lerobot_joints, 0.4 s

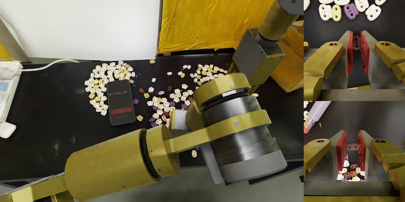R joints -37 108 -144 59 35 -105 -41, 509 -117 72, -2 -1 -100, -99 -14 2, 14. L joints -119 -109 162 -89 -12 109 -69, 403 33 23, 20 -5 -98, -16 -99 1, 9. Camera 207 141 559, 51 -5 -86, -5 -100 2
{"right_j1.pos": -36.6, "right_j2.pos": 107.9, "right_j3.pos": -144.1, "right_j4.pos": 58.9, "right_j5.pos": 34.6, "right_j6.pos": -104.5, "right_j7.pos": -40.5, "right_grip.pos": 17, "left_j1.pos": -118.7, "left_j2.pos": -109.4, "left_j3.pos": 161.9, "left_j4.pos": -88.7, "left_j5.pos": -11.5, "left_j6.pos": 109.3, "left_j7.pos": -68.5, "left_grip.pos": 11}

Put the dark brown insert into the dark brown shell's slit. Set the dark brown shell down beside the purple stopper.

{"right_j1.pos": -36.6, "right_j2.pos": 107.9, "right_j3.pos": -144.1, "right_j4.pos": 58.9, "right_j5.pos": 34.6, "right_j6.pos": -104.5, "right_j7.pos": -40.5, "right_grip.pos": 15, "left_j1.pos": -117.1, "left_j2.pos": -110.0, "left_j3.pos": 160.4, "left_j4.pos": -88.5, "left_j5.pos": -9.4, "left_j6.pos": 109.3, "left_j7.pos": -66.2, "left_grip.pos": 9}
